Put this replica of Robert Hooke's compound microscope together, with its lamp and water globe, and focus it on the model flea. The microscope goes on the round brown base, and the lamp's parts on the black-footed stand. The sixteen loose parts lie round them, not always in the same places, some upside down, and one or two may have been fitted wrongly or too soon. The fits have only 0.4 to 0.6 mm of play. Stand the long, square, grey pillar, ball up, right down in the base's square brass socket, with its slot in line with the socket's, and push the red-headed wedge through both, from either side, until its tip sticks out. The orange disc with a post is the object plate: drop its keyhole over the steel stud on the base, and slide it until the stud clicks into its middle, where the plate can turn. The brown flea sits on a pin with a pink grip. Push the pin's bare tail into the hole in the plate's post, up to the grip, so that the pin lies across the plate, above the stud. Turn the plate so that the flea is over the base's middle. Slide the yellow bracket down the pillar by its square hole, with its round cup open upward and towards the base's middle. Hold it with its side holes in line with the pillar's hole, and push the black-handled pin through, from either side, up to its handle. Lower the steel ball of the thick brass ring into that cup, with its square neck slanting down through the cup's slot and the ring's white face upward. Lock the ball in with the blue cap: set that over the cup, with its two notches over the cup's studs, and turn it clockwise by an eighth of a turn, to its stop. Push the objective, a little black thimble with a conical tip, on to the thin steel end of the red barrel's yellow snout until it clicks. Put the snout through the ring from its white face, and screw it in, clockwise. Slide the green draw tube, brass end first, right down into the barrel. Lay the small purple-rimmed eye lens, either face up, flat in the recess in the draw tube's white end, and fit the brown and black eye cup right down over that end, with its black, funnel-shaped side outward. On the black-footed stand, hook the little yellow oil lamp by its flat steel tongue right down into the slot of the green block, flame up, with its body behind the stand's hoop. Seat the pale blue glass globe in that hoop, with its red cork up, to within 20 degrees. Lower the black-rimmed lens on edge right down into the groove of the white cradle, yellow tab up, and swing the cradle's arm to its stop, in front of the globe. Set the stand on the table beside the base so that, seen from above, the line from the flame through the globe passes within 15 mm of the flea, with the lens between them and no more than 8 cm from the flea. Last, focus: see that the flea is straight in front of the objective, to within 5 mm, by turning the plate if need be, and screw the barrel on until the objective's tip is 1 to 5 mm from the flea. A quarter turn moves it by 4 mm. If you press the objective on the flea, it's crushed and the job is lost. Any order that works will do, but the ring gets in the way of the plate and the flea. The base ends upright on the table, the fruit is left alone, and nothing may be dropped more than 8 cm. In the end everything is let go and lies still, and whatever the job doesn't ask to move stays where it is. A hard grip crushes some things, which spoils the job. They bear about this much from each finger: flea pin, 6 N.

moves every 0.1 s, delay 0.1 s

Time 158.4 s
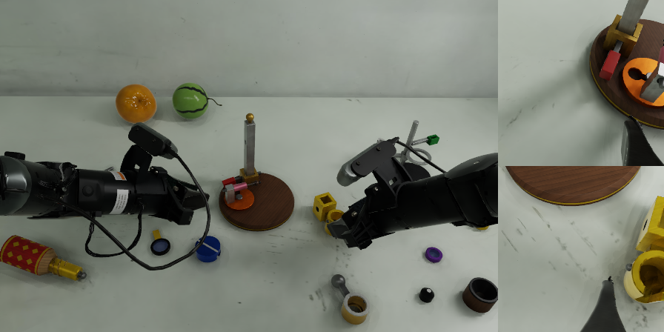C542 R540624355454577545573503569049 L484619363567555550567486427024

R494507509
R493507509
R495505507
R496503506
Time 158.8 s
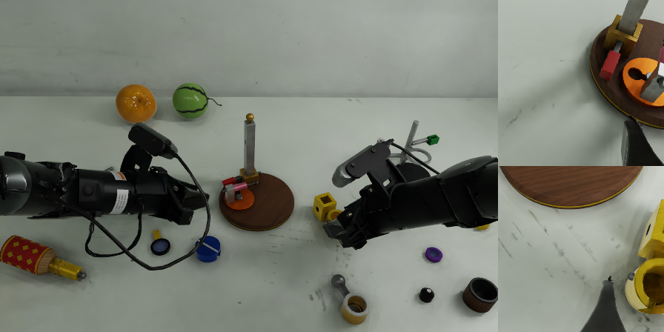C542 R538626356455577545573503569049 L484619363567555550567486427024

R497501505
R497501505
R497501505
R497501505
